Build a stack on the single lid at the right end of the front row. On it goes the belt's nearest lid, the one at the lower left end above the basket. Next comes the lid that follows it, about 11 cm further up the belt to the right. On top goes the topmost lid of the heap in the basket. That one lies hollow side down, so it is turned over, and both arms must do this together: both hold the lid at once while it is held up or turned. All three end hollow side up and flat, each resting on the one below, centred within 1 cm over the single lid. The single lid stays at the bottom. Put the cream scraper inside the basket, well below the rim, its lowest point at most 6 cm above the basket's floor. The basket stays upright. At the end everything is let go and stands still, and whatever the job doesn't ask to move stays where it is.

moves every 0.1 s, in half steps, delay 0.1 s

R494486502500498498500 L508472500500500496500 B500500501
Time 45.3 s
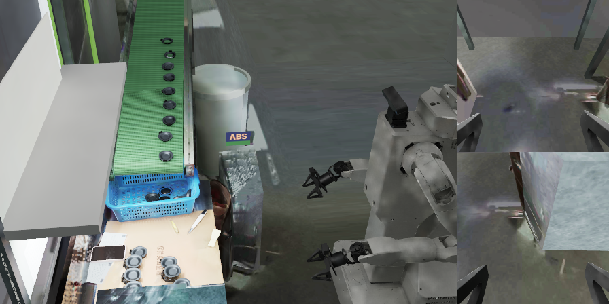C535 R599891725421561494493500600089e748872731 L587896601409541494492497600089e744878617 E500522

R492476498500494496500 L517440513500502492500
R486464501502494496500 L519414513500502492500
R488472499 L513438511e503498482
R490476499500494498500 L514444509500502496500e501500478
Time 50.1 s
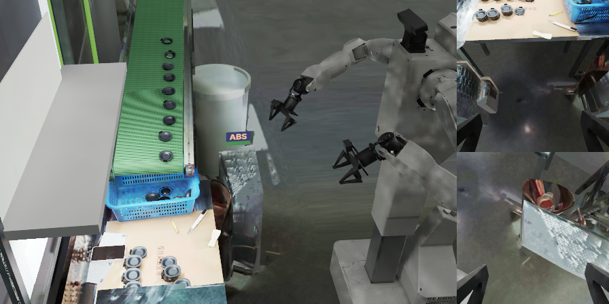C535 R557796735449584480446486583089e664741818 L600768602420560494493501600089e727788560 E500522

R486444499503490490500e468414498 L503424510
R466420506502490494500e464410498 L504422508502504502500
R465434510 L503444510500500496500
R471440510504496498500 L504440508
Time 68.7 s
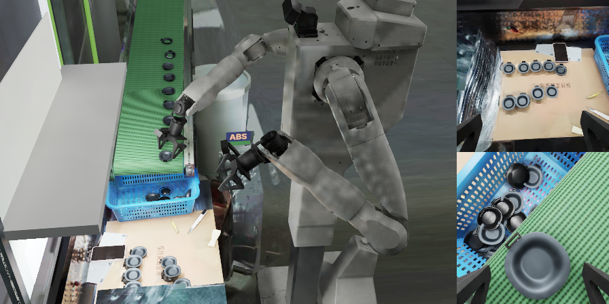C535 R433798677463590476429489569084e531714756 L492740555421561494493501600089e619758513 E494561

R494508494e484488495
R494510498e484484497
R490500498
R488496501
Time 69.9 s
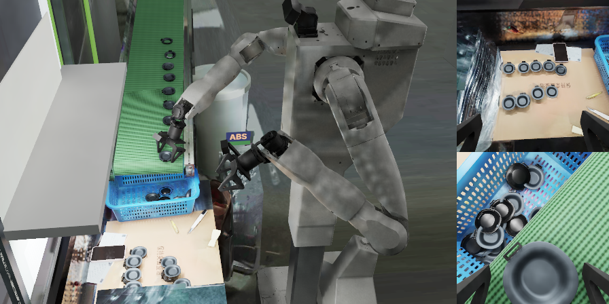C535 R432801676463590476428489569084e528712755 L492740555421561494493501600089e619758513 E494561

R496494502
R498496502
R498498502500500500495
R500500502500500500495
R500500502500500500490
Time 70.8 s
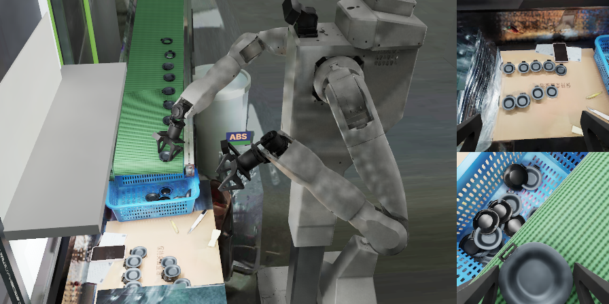C535 R431801676463590476429489569064e528712755 L492740555421561494493501600089e619758513 E494561

R500496500500500500490
R500496500500500500495
R500496500500500500495
R500486498500500500495
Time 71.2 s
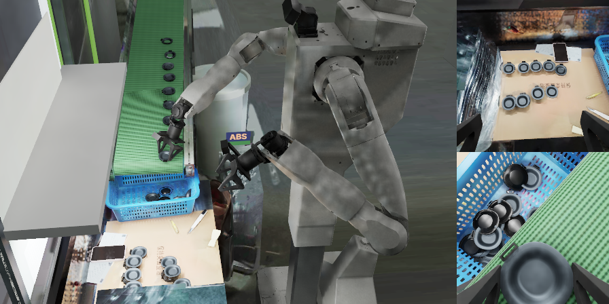C535 R431801676463590476429489569063e528712755 L492740555421561494493501600089e619758513 E494561

R502474496500500500505
R501448482
R503428470
R495442480e490472504
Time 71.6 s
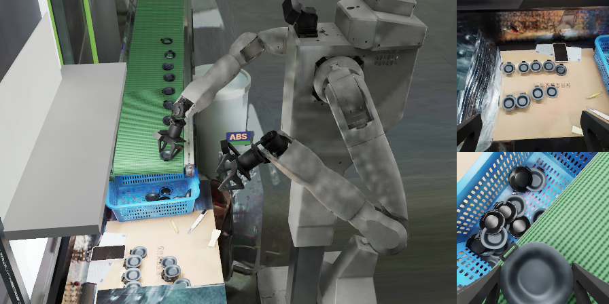C535 R433795673464590476428490569063e527710755 L492740555421561494493501600089e619758513 E494561

R494470492e492478502
R496492504
R500498506
R502500504
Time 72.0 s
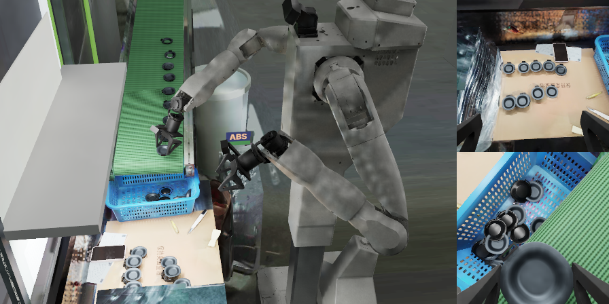C535 R430790671462589475428488569063e526708756 L492740554421561494493501600089e619758513 E494561

R502498504
hold
hold
hold
hold
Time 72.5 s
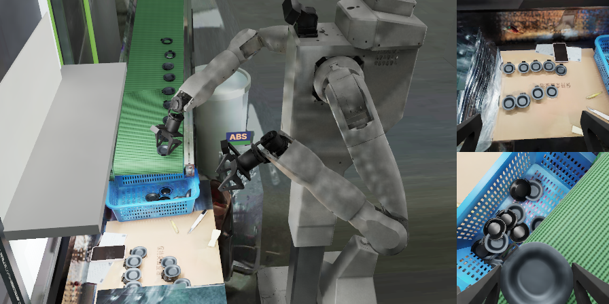C535 R431790672462589475428489569063e525708755 L492740554421561494493501600089e619758513 E494561

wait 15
R505498470
R511498439
R516500419
R520500401
R518502409
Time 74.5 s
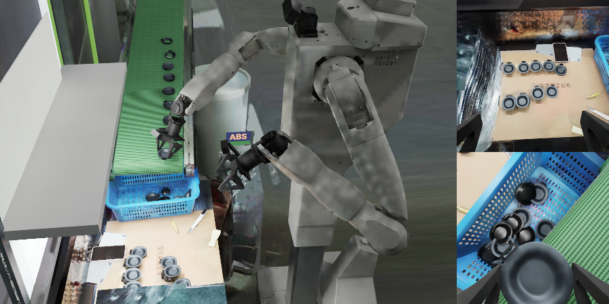C535 R433791661462589477429488570063e523711752 L492740555421561494493501600089e619758513 E494561

R516502417e464506464
R518510417496496498500e462502464
R514510417496494500500
R498498418496496504500
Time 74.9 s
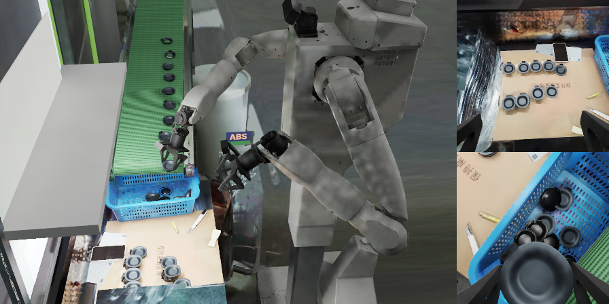C535 R438796647464590476428490569063e517715745 L492740555421561494493501600089e619758513 E494561

R504514422496494500500
R513528423494494498500e470514455
R513534429494494498500e472514457
R515540433494492498500
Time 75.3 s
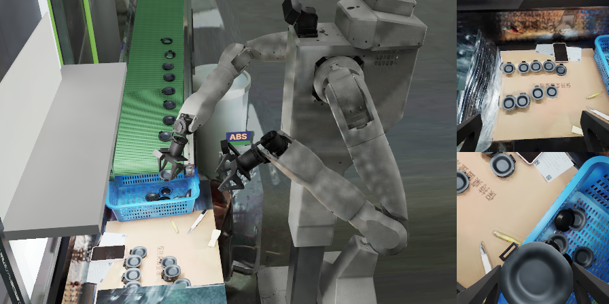C535 R439800634465589472426492567063e512719737 L492740555421561494493501600089e619758513 E494561

R507536432492492500500
R511540433494492498500
R519546435494490496500
R521550433494490496500
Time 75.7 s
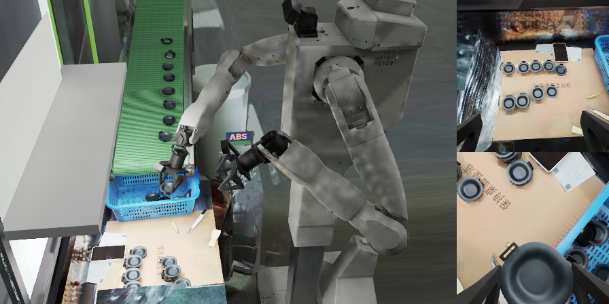C535 R439808622466588467423494563063e509723729 L492740555421561494493501600089e619758513 E494561

R515548435494492498500
R515546433492492498500e502542450
R517546431492492498500e506544450
R523550435494492496500
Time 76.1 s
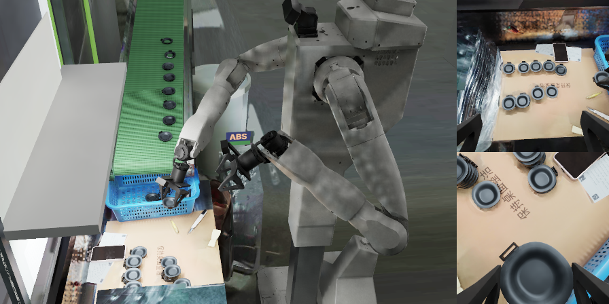C535 R441817611468586461420497560063e507729720 L492740555421561494493501600089e619758513 E494561

R521548435494490496500
R517544431492490498500
R511540433492492500500e511542443
R513546435494494498500e517546439
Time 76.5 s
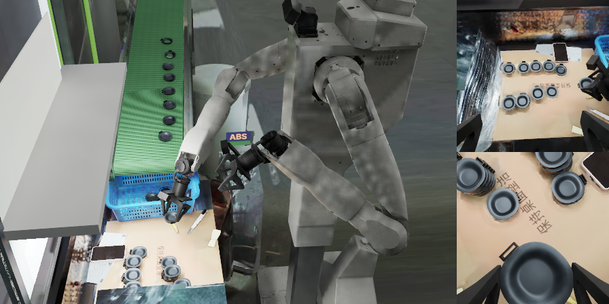C535 R443826600471585456416500555063e508736711 L492740555421561494493501600089e619758513 E494561

R519552439496496496500
R516546445496494496500
R506524458496494498500
R497516468e510520463
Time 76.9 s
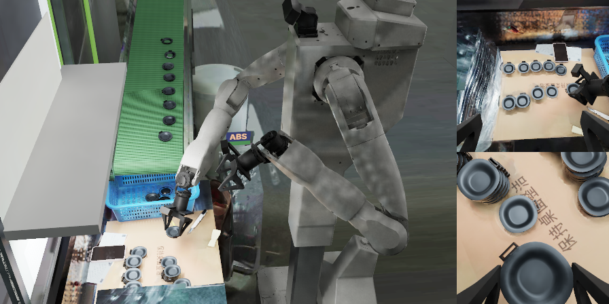C535 R446836591475585453415504552063e509742701 L492740555421561494493501600089e619758513 E494561

R495514472e512520465
R495518476
R509522478
R507514478
